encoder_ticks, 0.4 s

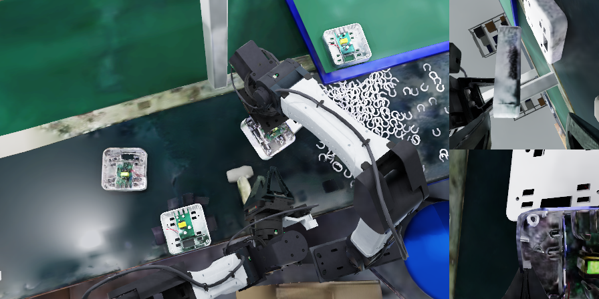R joints 22 105 85 -61 1 94, 349 -169 109, 15 5 -99, -94 -30 -16, 2. L joints -83 126 65 36 -65 91, 207 -149 88, 94 -28 -18, -4 43 -90, 56. Camera 56 -10 1047, 24 -7 -97, -27 -96 0
2300,3243,3019,1349,2056,3122,2,1100,3479,2792,2459,1311,3085,56

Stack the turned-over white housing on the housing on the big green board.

2143,3287,3062,1400,2036,2710,0,1116,3346,2814,2106,1466,2555,56
